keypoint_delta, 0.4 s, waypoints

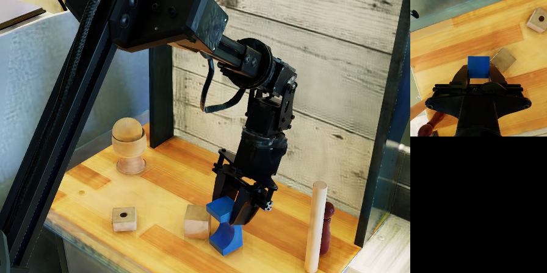R 33 457 542, -27 93 -26, -57 6 82, 29. Camera 508, 0 55 84, 100 0 0

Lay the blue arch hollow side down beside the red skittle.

R477480502541508525579511480
